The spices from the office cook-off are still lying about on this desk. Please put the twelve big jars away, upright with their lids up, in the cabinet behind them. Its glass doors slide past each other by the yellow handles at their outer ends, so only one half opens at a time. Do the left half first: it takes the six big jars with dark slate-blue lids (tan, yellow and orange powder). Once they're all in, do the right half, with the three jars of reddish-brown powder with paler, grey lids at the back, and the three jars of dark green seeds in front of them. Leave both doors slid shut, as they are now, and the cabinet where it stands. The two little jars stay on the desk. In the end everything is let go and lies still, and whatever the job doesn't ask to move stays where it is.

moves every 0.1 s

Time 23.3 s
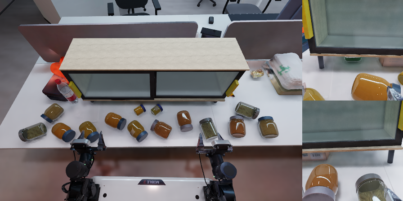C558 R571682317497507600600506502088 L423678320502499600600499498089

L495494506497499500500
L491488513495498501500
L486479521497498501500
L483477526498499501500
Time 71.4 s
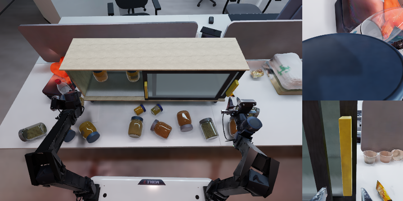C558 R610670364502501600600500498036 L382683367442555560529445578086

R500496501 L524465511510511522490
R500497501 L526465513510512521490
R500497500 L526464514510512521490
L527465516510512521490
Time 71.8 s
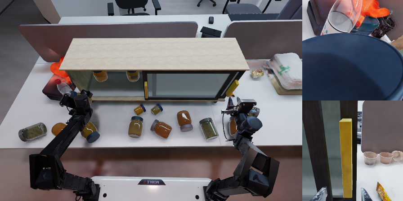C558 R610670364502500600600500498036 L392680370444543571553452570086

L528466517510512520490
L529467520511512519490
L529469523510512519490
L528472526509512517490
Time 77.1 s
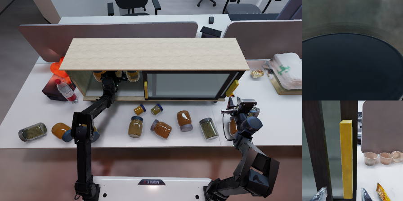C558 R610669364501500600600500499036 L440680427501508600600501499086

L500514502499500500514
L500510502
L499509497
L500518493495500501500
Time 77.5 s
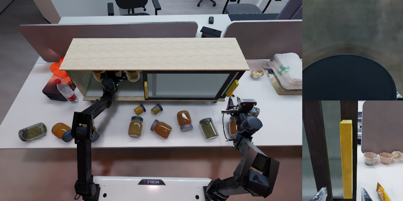C558 R610669364501500600600500499036 L440676427501501600600500499088

L500525483492500501500
L500525476492500501500
L499522469493500502500
L498521465493499503500
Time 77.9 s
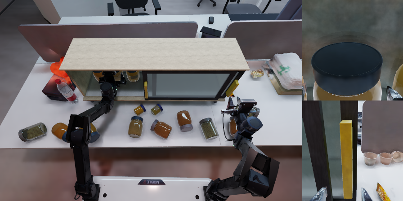C558 R610669364501500600600500499036 L439677418501502600600500499088

L497522464493499504500
L494524464492499507500
L491526464491498510500
L489527465490498512500
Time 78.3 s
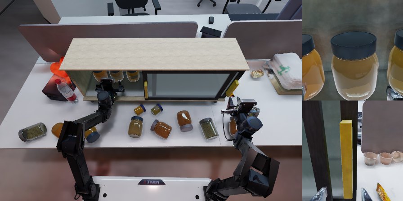C558 R610669364501500600600500499036 L437676402499503600600509501088

L487527466489498514500
L485528466488498516500
L482528466487499518500
L481529466485499520500
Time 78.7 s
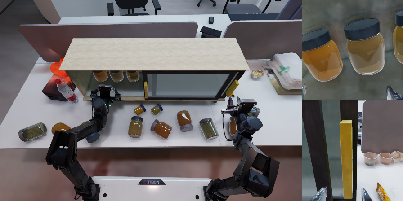C558 R610669364501500600600500499036 L431676388496508600596528502088

L481532470482501521500
L482534473480503521500
L482535477479504521500
L482536479478505520500
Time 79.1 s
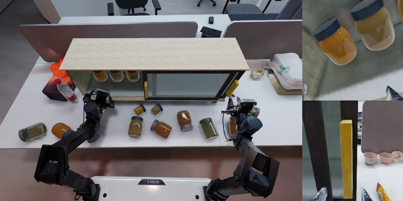C558 R610669364501500600600500499036 L424677379494518598586551496088

L483537482477506519500
L483538483476506519500
L483536484476507518500
L483533484476508517500
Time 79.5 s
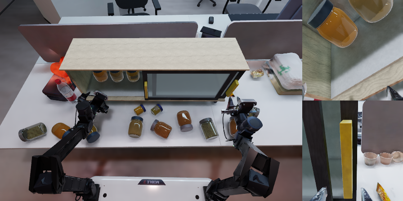C558 R610669364501500600600500499036 L416680375494534594571568480088

L482533484476509516500
L483534483475510515500
L482533482475510514500
L482532480475511513500
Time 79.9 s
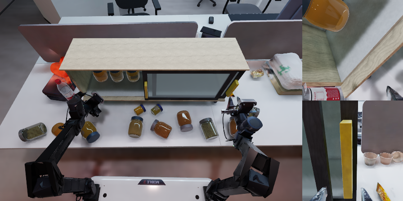C558 R610669364501500600600500499036 L408682372494550587553575460088

L482531479475512512500
L483530477475513511500
L483530476475513510500
L482532474474514509500
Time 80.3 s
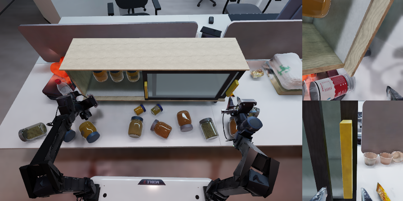C558 R610669364501500600600500499036 L399682367495564577532574441088

L482531471475515508500
L482530469475515507500
L483529468475516505500
L483528466475517505500
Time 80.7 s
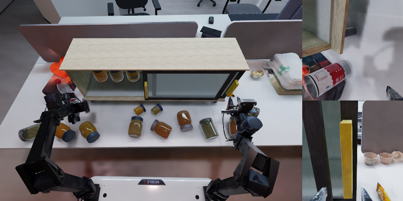C558 R610669364501500600600500499036 L389684361497577564510564424088

L483527463476517504500
L484526461476518503500
L484525459476518501500
L485524458477519500500
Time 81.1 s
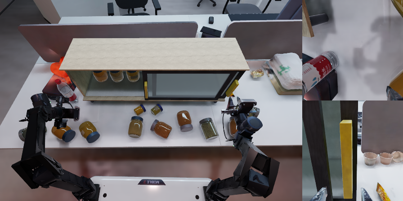C558 R610669364501500600600500499036 L380686353498586551489550414088

L485524456478519499500
L487523456479518498500
L498521467483512496500
L500520470484511495500
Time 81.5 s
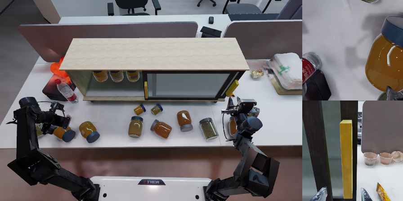C558 R610669364501500600600500499036 L371688342499593537469535412088

L498520470485511495500
L496520467485509495500
L502518474487506494500
L505517477488505494500
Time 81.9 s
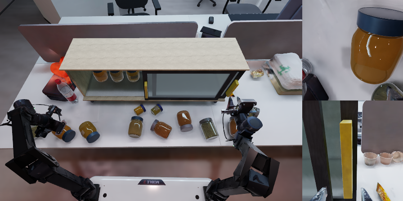C558 R610669364501500600600500499036 L367689337500595531458528413088

L505517477488505493500
L504517476488505493500
L506517477488504493500
L507516479489503493500
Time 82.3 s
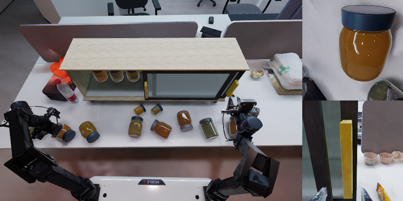C558 R610669364501500600600500499036 L364690334500596527452523415088

L507516480489503493500
L507516479489503492500
L508516479489503492500
L510515482490501492500
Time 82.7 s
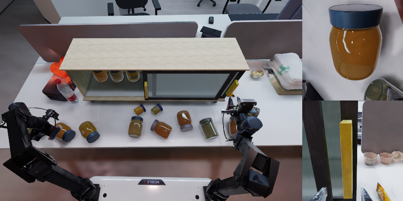C558 R610669364501500600600500499036 L362690332500597524449520417088

L512514485491500492500
L512514486491500491500
L512514486491500491500
L513515485492499491500
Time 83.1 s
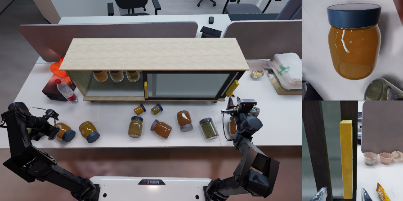C558 R610669364501500600600500499036 L362691331500597523448520417088

L513514485492499492500
L511511489493499493500
L507506493496500495500
L504503496498500497500
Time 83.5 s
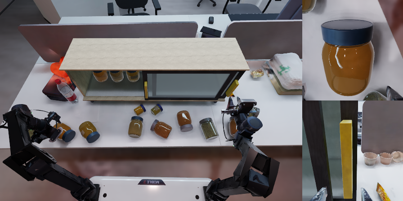C558 R610669364501500600600500499036 L365694328506598517450518415088

L502500498
hold
hold
hold
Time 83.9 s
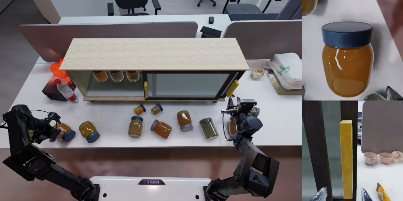C558 R610669364501500600600500499036 L365694328507598516450518415088

hold
L501513504
L501525507500499500500
L501534509
L501534509
